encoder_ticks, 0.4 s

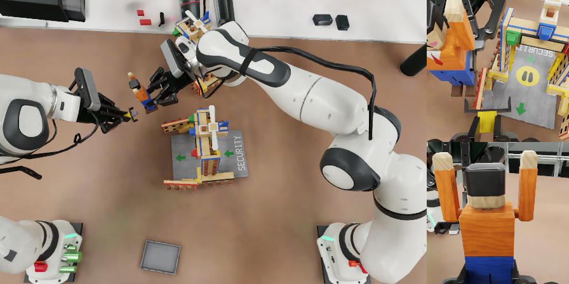R joints 41 39 8 -73 62 123 -97, 440 180 322, -34 81 -47, 93 37 -4, 43. L joints -23 -36 -7 -155 -52 142 75, 363 247 337, 22 -61 -76, -93 -37 3, 19. Camera -12 -4 1117, 35 -4 -93, 0 -100 4
2510,2496,2134,1215,2759,3443,944,43,1784,1644,1971,280,1455,3665,2899,19

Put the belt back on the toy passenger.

2510,2496,2134,1215,2759,3443,944,3,1792,1750,2023,363,1451,3643,2965,1
